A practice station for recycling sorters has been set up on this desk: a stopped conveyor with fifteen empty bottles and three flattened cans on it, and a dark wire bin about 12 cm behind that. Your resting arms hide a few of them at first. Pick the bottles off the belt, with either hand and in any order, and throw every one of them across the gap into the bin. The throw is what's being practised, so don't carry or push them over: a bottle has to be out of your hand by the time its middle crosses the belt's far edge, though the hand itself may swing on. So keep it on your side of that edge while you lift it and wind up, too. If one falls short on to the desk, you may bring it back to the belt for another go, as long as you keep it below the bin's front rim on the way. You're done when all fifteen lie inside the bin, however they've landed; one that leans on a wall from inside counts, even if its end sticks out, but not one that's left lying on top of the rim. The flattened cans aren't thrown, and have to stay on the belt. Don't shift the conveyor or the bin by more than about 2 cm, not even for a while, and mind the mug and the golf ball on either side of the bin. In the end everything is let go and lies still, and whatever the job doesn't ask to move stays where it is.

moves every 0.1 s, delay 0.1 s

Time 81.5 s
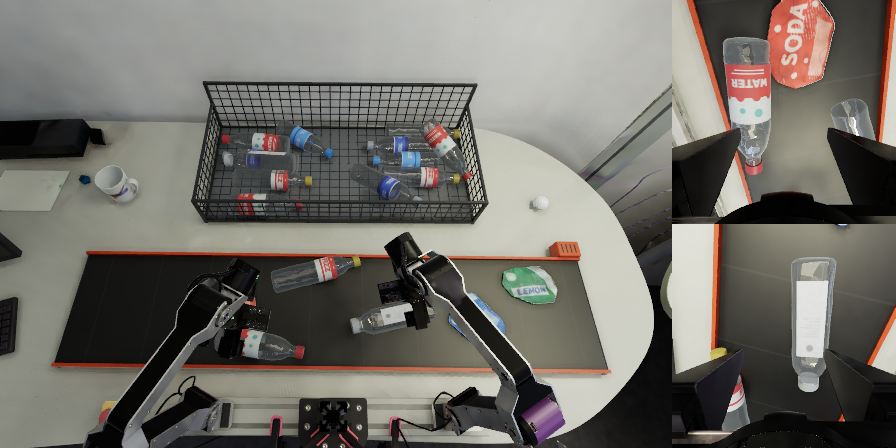C563 R541719312499599513518513403080 L450718297502599512516487598080

R498517491494498500500 L501518488495501501500
R499518490493499500500 L501519487494500501500
R498515491494499500500 L501515489495500501500
R498512493496499500500 L501512492496501501500
R499509494496499500500 L501511493496501500500
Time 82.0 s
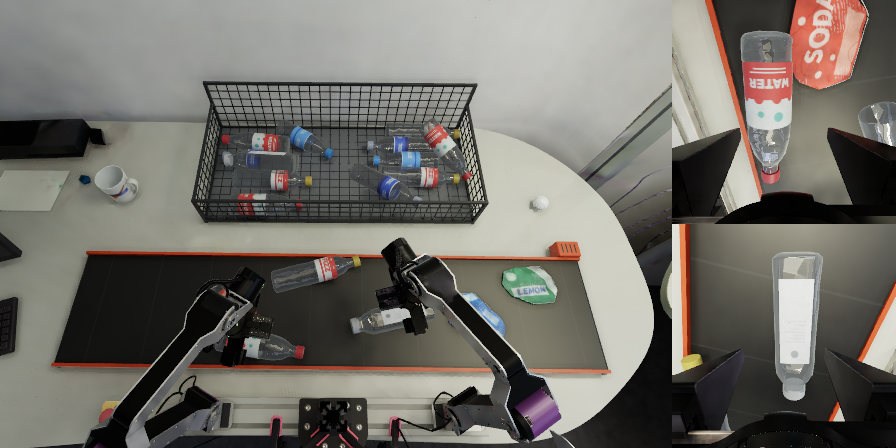C563 R541726309499600506520506402080 L450725292502600505517494598080

R498508494496499500500 L500510494497500500500
R498507495497500500500 L500509494497500501500
R498507495497500501500 L500508494
R498507495497500501500 L501508494497500501500
R498506495497500500500 L500507495
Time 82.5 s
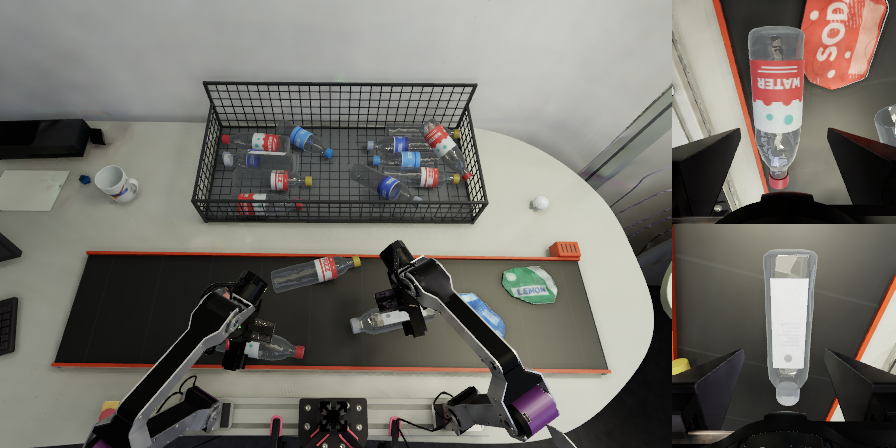C563 R540729307499600503521503402080 L450728290502600501517498598080

R498504497 L500504497
R498502498 L500502498
R498501498
R498501498
R498501498
R499501498
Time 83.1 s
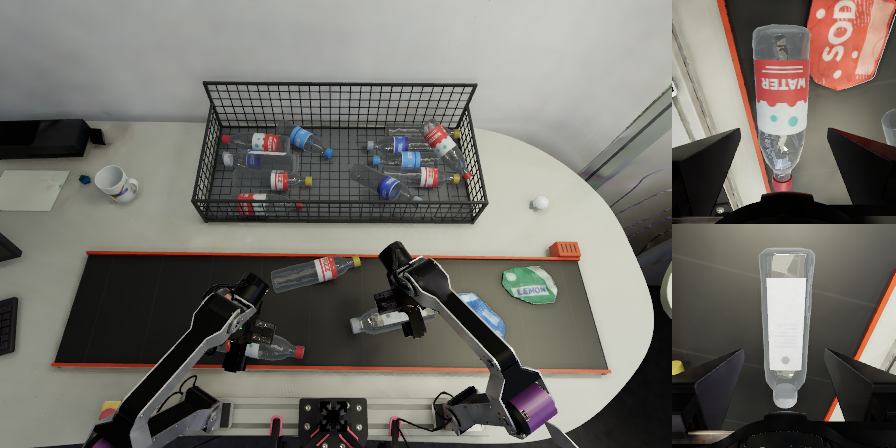C563 R540730307500600501521501402080 L450729289501600500517499599080

hold
hold
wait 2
R499512500 L501510500
R499524500 L501520500
R501532498 L500526499
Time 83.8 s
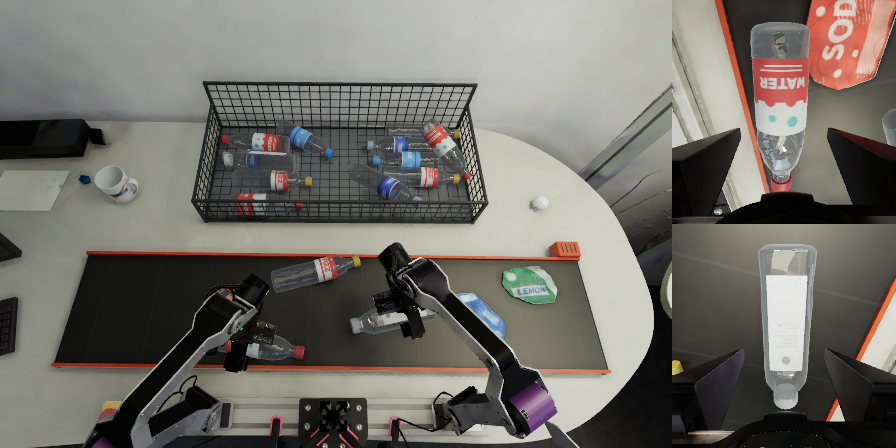C563 R540733307499600502521502402080 L451733290502600501517499599080

R502533497 L499526498
R502528498 L499526498
R501523498 L499526498
R501515499499500500460 L499524498
R501509499499500500460 L499521498
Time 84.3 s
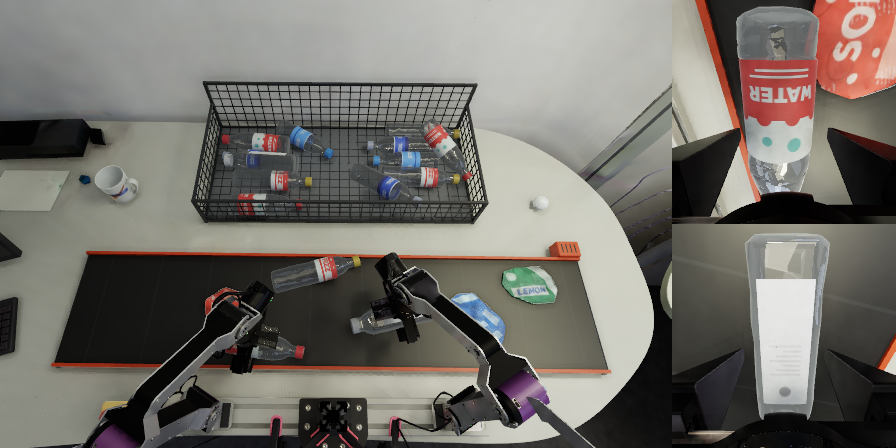C563 R540745306499600501521501402067 L451745290502600501517499599080

R501503500500500500460 L500514498499500500460
R501500500500500500460 L500509498499500500460
R501488501500500500460 L500502499500500500460
R501476501500500500460 L500500500500500500460
R501458504505500500460 L500488501500501500460
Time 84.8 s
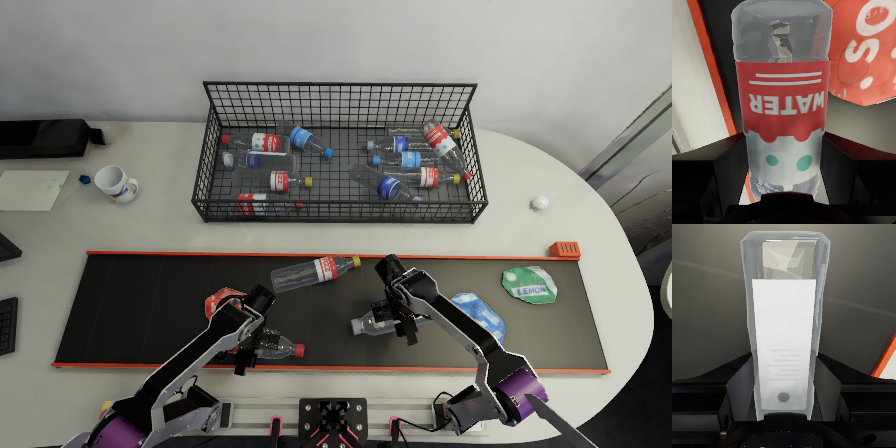C563 R541743305501600498521498402048 L451748289502600500517500599051

R500444509511500502490 L500476501500501500460
R500445510517501503490 L502457506505500499490
R501451510521502503490 L504445512510500498490
R502456507522501503490 L504444515517499497490
R502457507523501503490 L504449515521499497490
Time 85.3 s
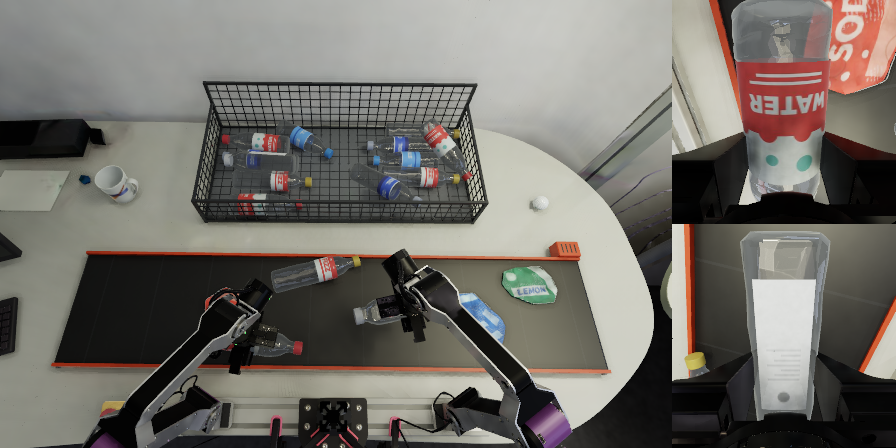C563 R541722308498598521519521404048 L451731291501600507516493598051

R501457507523502503490 L504452513522499497490
R501457507523501503490 L504453512522500496490
R502457508523501503490 L504453513522500496490
R502456508523502503490 L503453514522499497490
R502456507522502503490 L504453514521499497490
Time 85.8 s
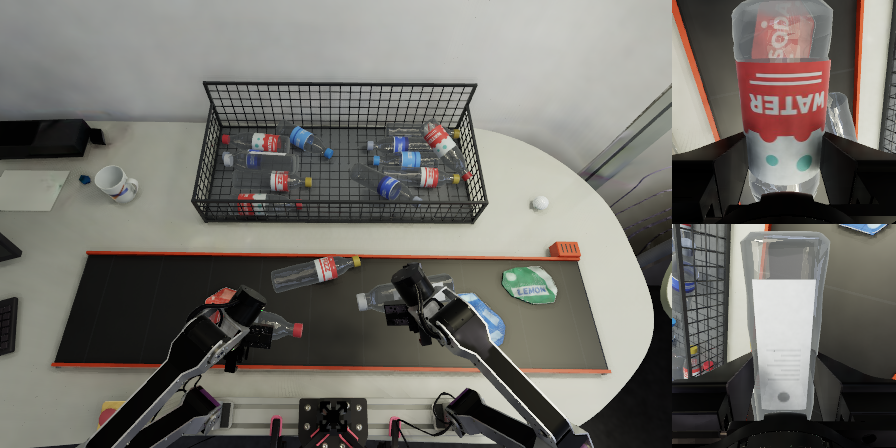C563 R542704311497584554515554417049 L452710297503591541513459590051

R502456507522501503490 L504453514521500497490
R503456508523501504490 L504453514521499497490
R503456507522501503490 L504453514521499497490
R504457506522502503490 L504454515521500497490
R503459506521501503490 L504454515521499496490
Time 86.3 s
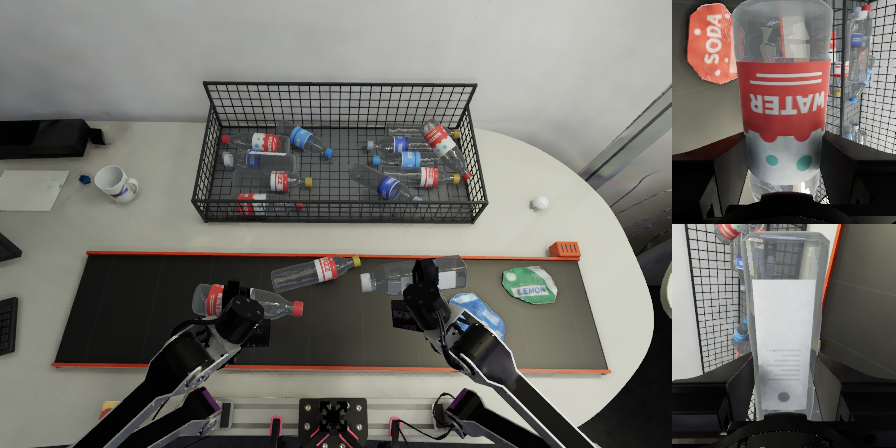C563 R543685315496560580511580441049 L454690304504573569511431572051

R503458506522501503490 L503454515521499497490
R505459506521502502490 L503454515520499497490
R505461506521502502490 L503455515520499497490
R505461506521502503490 L502454515521499497490
R506462505521503503490 L502455514521499497490
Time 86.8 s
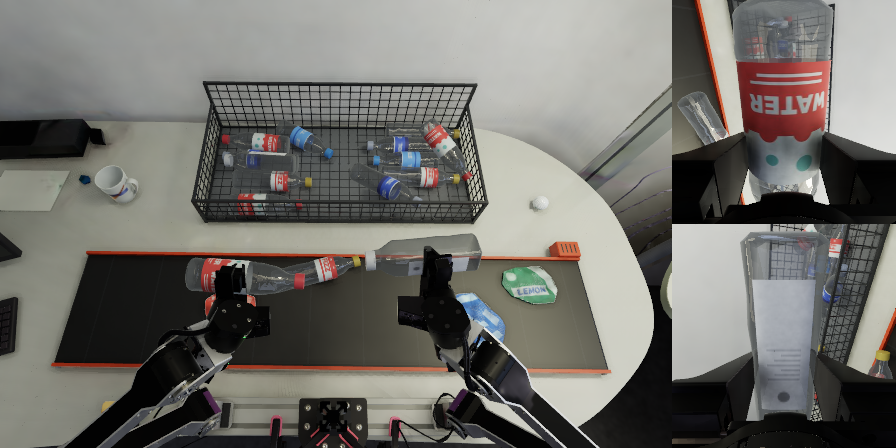C563 R544665319495528596506596473049 L456670312505545589508411545051

R507462505520503503490 L501455514520499497490
R506462506520503503490 L501456514520498497490
R507462506520503503490 L500456514520498497490
R508465506520503503490 L500460513520498497490
R508468506520504503490 L499464513519497497490
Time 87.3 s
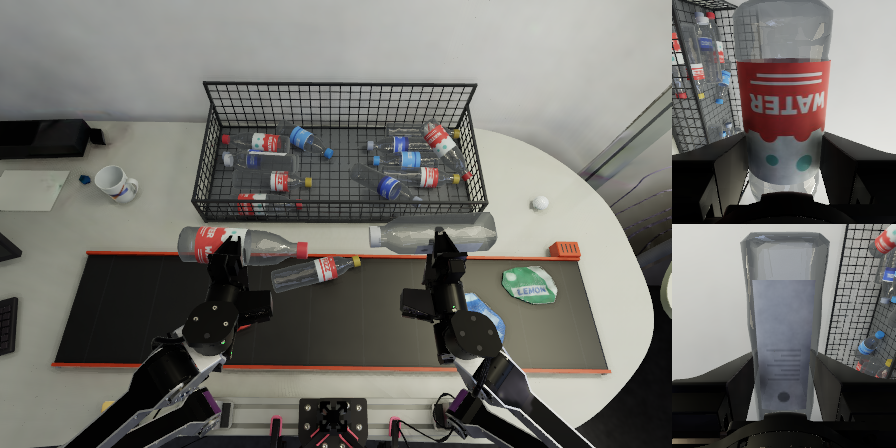C563 R545646321496493600502600507049 L458648319506512599503401511051

R507472505520504502490 L498469511519497498490
R505476505520503502490 L498471510519497498490
R504481506519502501490 L499478509519497498490
R504484506519502499490 L500480509519498498490
R504487505520502499524 L500485508519499499519
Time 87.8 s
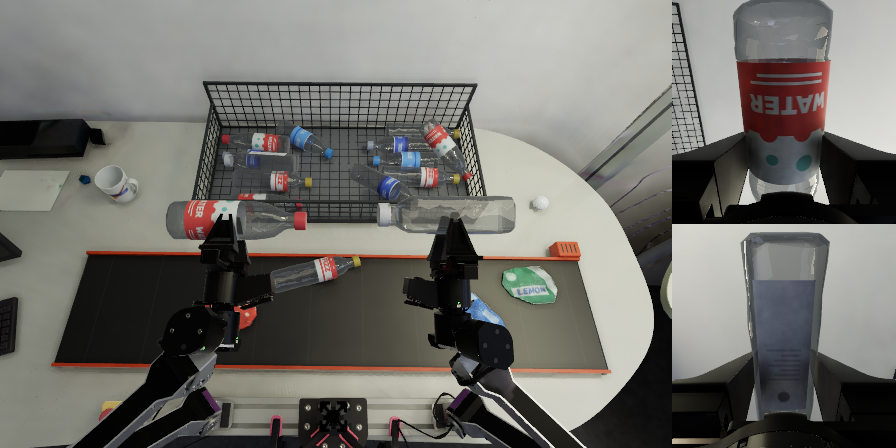C563 R546632322499457590498590543049 L458633323502477597499403477051

R504490505520502499524 L500488507519499500519
R503498506511502499519 L499496505511498501516
R502503506502503499500 L499502504503498501500
R501502503 L499501501
R502499500 L497499500
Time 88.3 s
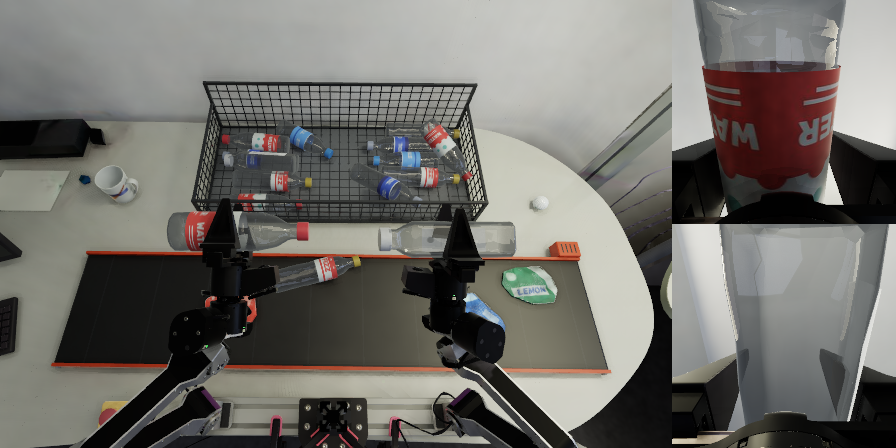C563 R547630324500443582499582557071 L459630325501461592499408461068

R503499500 L498499500
R504499500 L498499500
R503499500 L498499500
hold
hold
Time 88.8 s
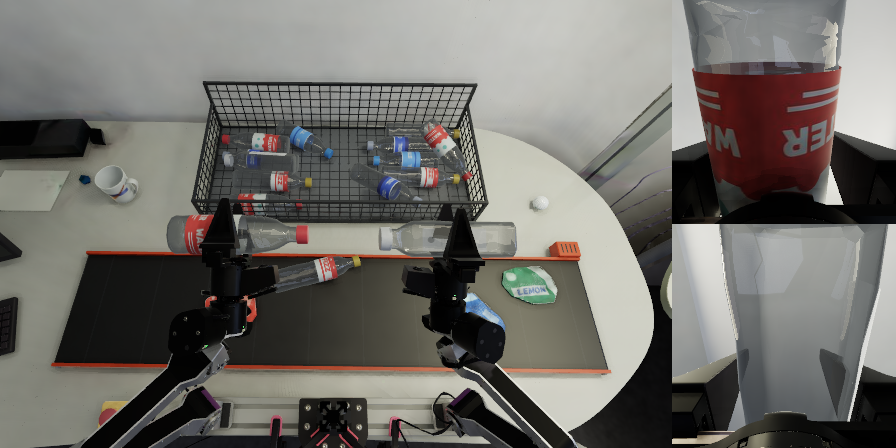C563 R547630324500443582500582557071 L458630325501461592500408461068

hold
hold
R499504501493500500460 L501503500494500500460
R498507501485500500460 L503506500488500500460
R496505499482499501460 L504505499485501499460
R496500495484498502460 L504501497486501499460
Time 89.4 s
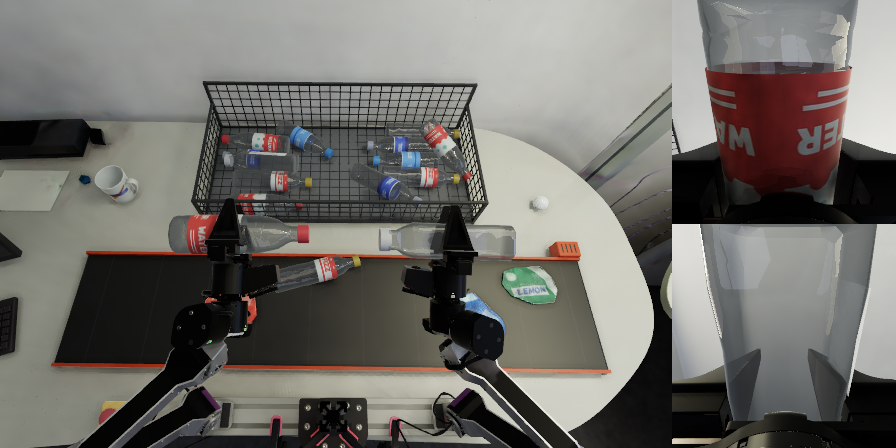C563 R547635326502459591502591541047 L459634326501475597501403475051

R496501496484498502460 L504501497486500499460
R496502496483498501460 L505502498486501499460
R496502497483499501490 L506505500485501500490
R496501497483499502490 L505505500484500500490
R494502498482499501490 L506504500485500500490
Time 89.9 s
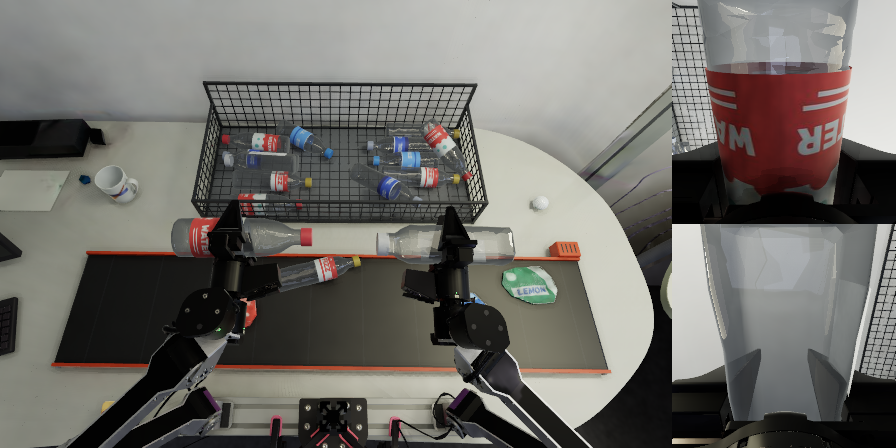C563 R546639325503489599500599511047 L460638326500501600500400501051

R493504499482499500490 L506504500485501501490
R493504500482499501490 L506505501485500501490
R494505501482499501490 L506504501485500500490
R494505501482499500490 L507505501485501500490
R493505501481498500490 L507505501484501500490
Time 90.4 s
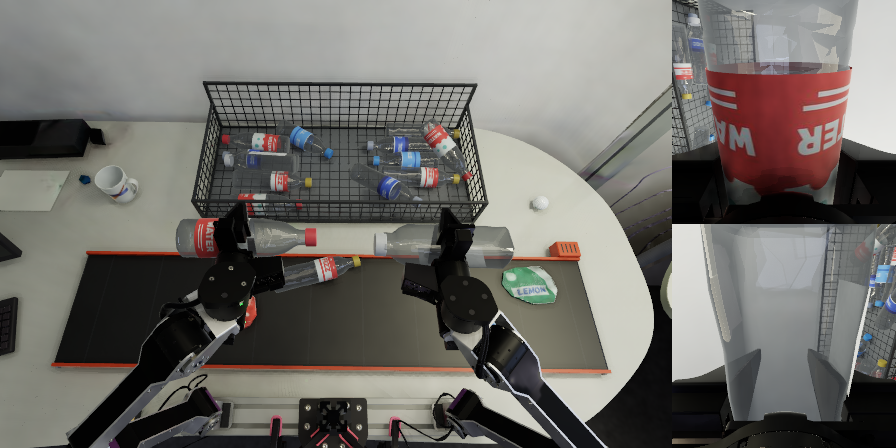C563 R545643325502521598499598479047 L462641325501527596501404527051

R492506501481498500490 L506505501484500500490
R493506502482499501490 L506505502485499500490
R494507503481500501490 L506505502486500500490
R494507503481500500490 L506505502486500500490
R494507503481500500490 L504505502487499500490
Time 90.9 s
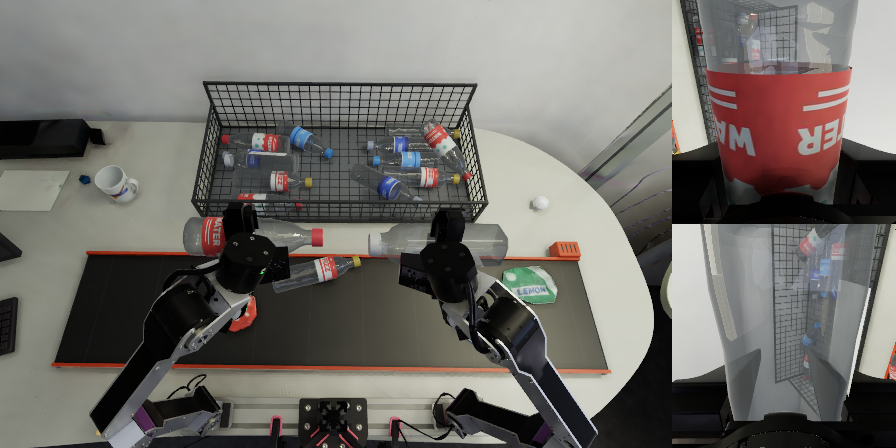C563 R542646324501551586500586449047 L464645325501552585501415552051

R494508503481500501490 L504505503488499500490
R496507517485500501490 L504506516489500500490
R497507531488501501490 L503506529490500499490
R499493548502501500527 L501492546502499500519
R499478557514501500527 L501477556514499500519
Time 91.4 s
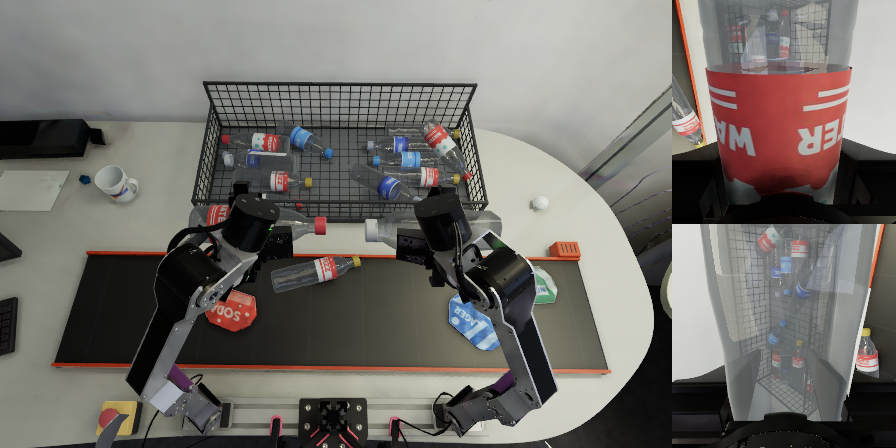C563 R541648333500567574501574433049 L466646334501563577502423563052

R499469559520501501523 L502467558521499499516
R501467557521501501506 L500466556522499498500
R507481535513503504517 L501487533510498499513
R511496514503504506516 L501510510498497499513
R518502499499505510509 L506525498492498499507
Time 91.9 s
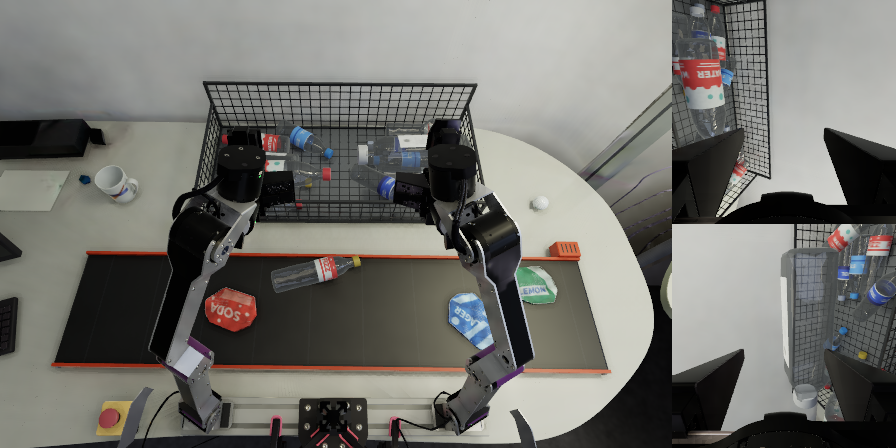C563 R542637354501546589496589454087 L466636354500544590499410544080

R523501496499506513500 L507530494490498499500
R528500494500507514500 L507536492488498500500
R529500493500508515500 L507538491487498500500
R529502492499508516500 L508539491486498499500
R528502491500508515500 L508539491486498499500
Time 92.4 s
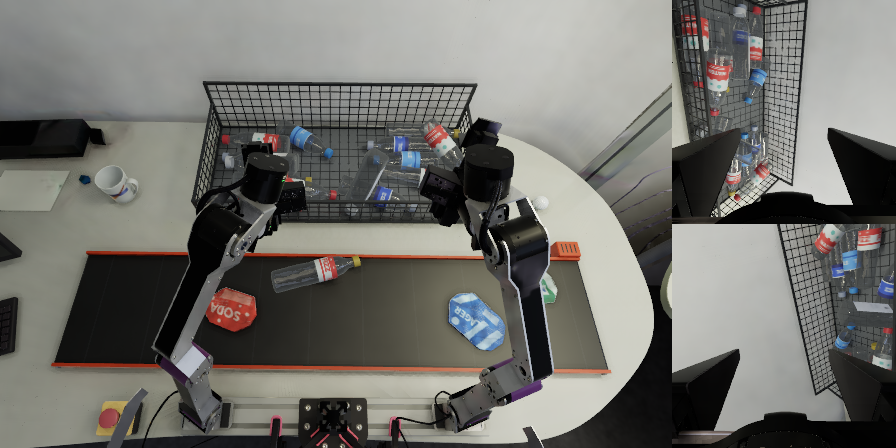C563 R554637352500547588469584455088 L468652351497560580495420559080

R527502490500508515500 L509539491487498499500
R526503489500507515500 L509541491487498499500
R525503488501507515500 L508541491486498500500
R525504487501508515500 L507539490486498500500
R524505485501508516500 L508539491486498499500
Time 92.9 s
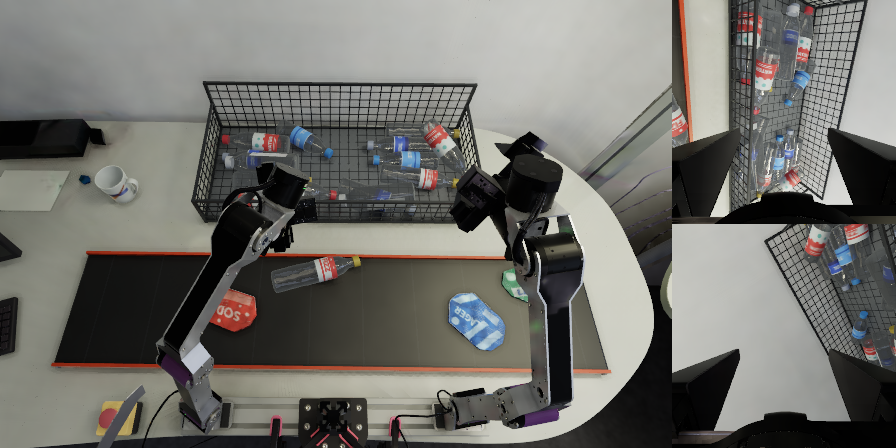C563 R566639348500546589444573462088 L472669348496575566490434574080

R523505484501508516500 L509542492486498499500
R522506483501508515500 L508542492486497500500
R521506483501508515500 L508542491486497500500
R520507482502507516500 L509541491486498500500
R519508482502507516500 L508541491486498500500
